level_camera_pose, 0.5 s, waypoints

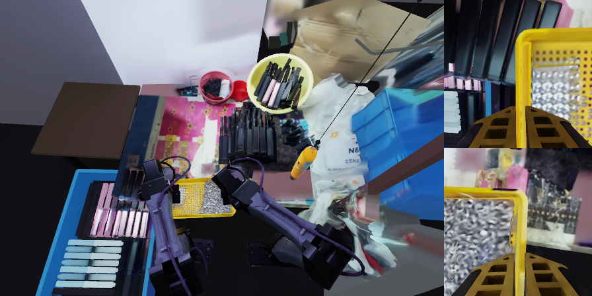R 45 889 285, -5 92 39, 99 1 11, 4. L -196 891 268, -4 97 22, 100 3 5, 4. Camera 1003, 0 88 47, 100 0 0
R511722321495592539599501511004 L451723317496597522600503505004

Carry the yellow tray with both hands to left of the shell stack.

R483720356500588548600499502000 L423720355500594533600500501000
